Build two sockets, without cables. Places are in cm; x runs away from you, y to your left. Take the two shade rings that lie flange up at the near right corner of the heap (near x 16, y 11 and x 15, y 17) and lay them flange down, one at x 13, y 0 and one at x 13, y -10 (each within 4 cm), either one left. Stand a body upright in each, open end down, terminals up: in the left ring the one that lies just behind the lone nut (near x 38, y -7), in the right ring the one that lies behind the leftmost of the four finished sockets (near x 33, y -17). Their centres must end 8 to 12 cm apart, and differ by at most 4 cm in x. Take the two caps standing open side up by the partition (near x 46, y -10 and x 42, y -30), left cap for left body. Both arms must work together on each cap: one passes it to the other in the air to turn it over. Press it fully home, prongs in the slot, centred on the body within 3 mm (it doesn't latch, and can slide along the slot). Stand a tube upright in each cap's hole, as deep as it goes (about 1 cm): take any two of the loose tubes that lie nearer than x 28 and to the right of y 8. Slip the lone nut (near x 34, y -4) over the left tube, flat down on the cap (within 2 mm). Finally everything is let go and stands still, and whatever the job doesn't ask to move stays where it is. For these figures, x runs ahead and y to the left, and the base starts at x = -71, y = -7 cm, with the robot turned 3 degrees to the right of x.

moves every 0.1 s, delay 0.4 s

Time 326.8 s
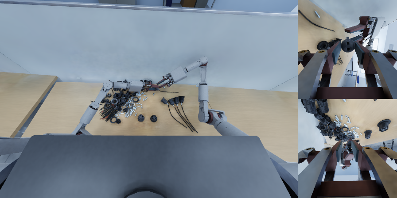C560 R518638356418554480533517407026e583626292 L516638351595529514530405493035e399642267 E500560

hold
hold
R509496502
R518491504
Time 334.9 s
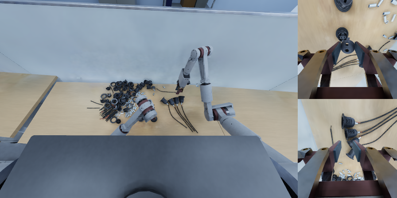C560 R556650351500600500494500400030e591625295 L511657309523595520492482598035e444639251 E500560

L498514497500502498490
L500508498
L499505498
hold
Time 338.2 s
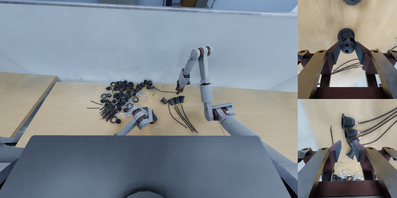C560 R556650351500600500494500400030e591625295 L511671306532592520490482598035e435644237 E500560

hold
L499500500
L498500500
hold
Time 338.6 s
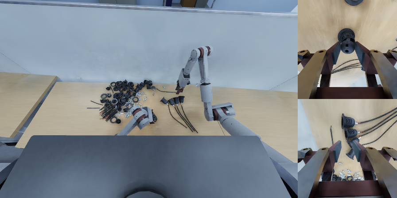C560 R556650351500600500494500400030e591625295 L511671306532593520488483598035e436644235 E500560

hold
hold
hold
L499500500
L498500500
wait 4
L500499500500500500514
L500500500500500500507
hold
hold
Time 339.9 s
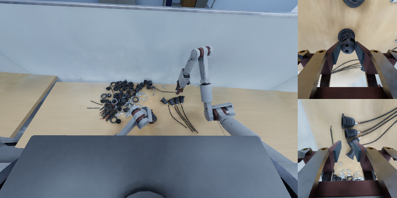C560 R556650351500600500494500400030e591625295 L511671306532593520487483598035e436644235 E500560

hold
hold
hold
L501491500
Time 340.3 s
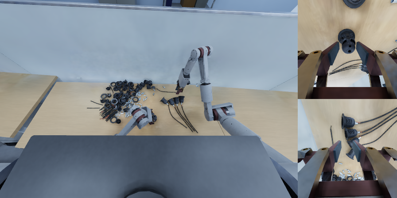C560 R556650351500600500494500400030e591625295 L510672306532593520487483598043e436644235 E500560

L502482501
L502481502501500500489
L500484502501500500489
L499493500500500500472
L500499500500500499479
L500503499500500500487
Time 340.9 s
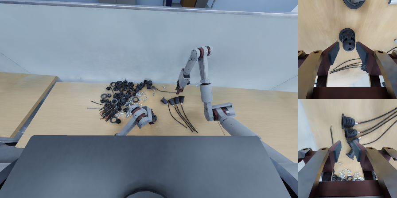C560 R556650351500600500494500400030e591625295 L510668305531593519488484598041e438644236 E500560

L499505499
L500505499
L500505500
L500503500
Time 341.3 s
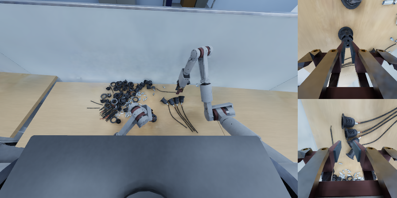C560 R556650351500600500494500400030e591625295 L510665306532593520487483598012e439643237 E500560

hold
L499494500500500500510
L498489500500500500510
L494493498500500499538
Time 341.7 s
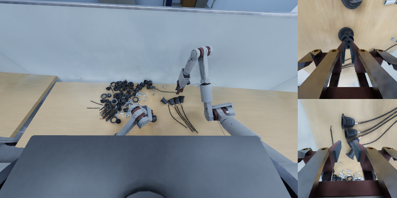C560 R556650351500600500494500400030e591625295 L510667305531593520488483598011e439643237 E500560

L489498495500500499533
L488501495500500500522
L490500496500500500505
L495499498
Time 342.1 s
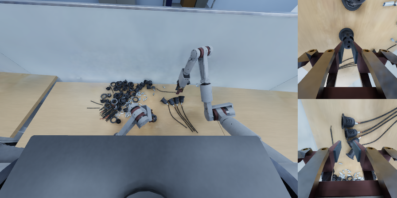C560 R556650351500600500494500400030e591625295 L509665305532593520487484598024e439643237 E500560

hold
hold
hold
R489501488500487500506 L496491504500501501500
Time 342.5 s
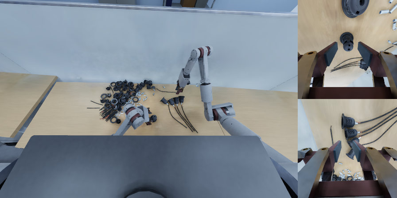C560 R556650351500600500494500400030e591625295 L505665304532593520487483598051e436644235 E500560

R478503476500474500506 L493482509500502502500
R467505466500464500515 L484481526500505503500
R461506459500457500512 L474484538500508505500
R459507456500455499516 L465488548501509507500e481492564
R458507456501455499510 L462492552500511508500e470490570
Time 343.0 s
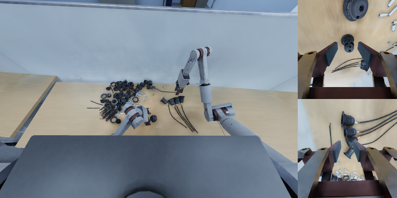C560 R553650348500600501508501400033e591626294 L503663304531593519489484598051e436644238 E500560

R457506456500454500507e484506492 L455493554500511509500
R458506456500453500500e482504493 L455492552500510508500
R459507457500456500500 L452493548500510507500e462482552
R461508459500458500500 L450493546499511507500e457479550
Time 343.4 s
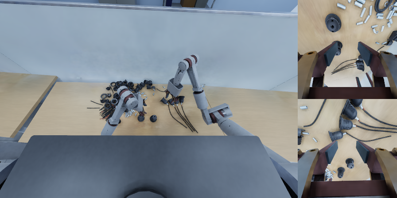C560 R537652331500600501566501425050e589628291 L493657319526596515503484599051e434641257 E500560

R471509469500469500500 L445493545499511508500
R480511479500479499500 L446493543498511507500
R491509490500489499500 L443494540498511507500
R497507497 L441493538498511507500
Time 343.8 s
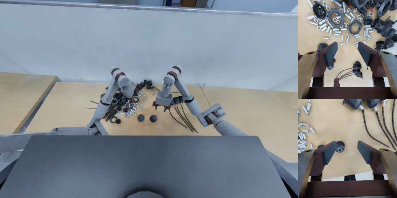C560 R520656312500600500599500484054e582630288 L474655339517598510522487597051e421634280 E500560

R500504500 L442493534498510507500
L443493532497509506500
L458495524498507504500
L472496516499504503500
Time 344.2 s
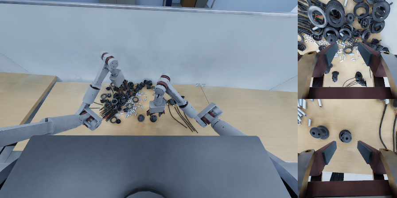C560 R512659304500600500599500511054e580630288 L451653356508600504541493591051e406625295 E500560

L487498507
L496499502
hold
hold
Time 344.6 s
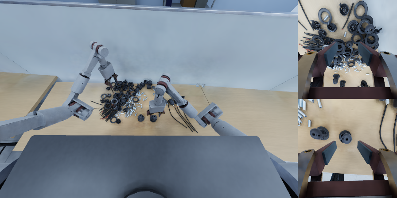C560 R512660305500600500599500511054e580630288 L430651367500600500552500585051e394616304 E500560

hold
R500502500
R500505501500501500500
R500508502
R500509502500502500500
R501509502
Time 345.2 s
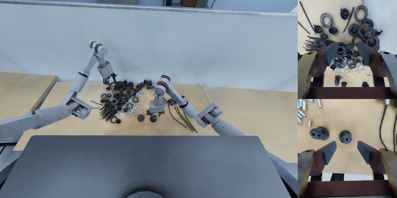C560 R512660305500600500599500511054e580630288 L428651368499600499553501585051e392615304 E500560

R501510502500502500500
R501511502
R500511501
R500511500
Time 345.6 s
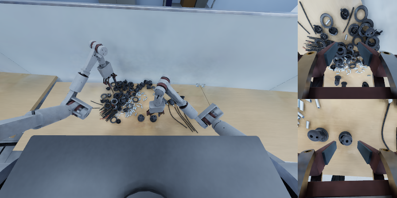C560 R512663306500600501600500509054e581631287 L428651368499600499553501585051e392615304 E500560

R501511500
R501509500
R500506500
R500503499500501500495
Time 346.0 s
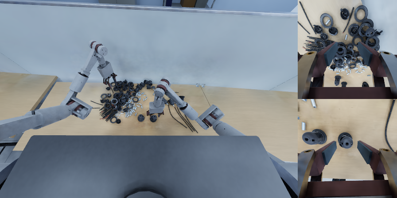C560 R512668306500600501600500507054e583632285 L428651368499600499553501585051e392615304 E500560

R500500499500501500495
R500500500500500500490
R500500500500500500490
R501500500500500500490
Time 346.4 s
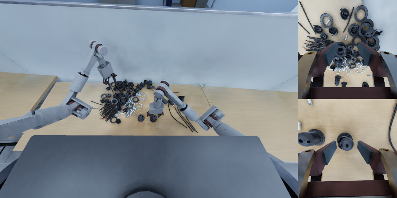C560 R512671307500600501600500507053e584633284 L428651368499600499553501585051e392615304 E500560

R500500500500500500490
R500500500500500500490
R500499500500500500490
R500499500500500500490
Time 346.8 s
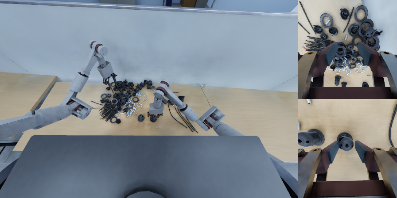C560 R512671306500600501600500507041e584633284 L428651368499600499553501585051e392615304 E500560

R500500500500500500495
R500500500500500500495
R500500500500500500495
R500500500500500500505
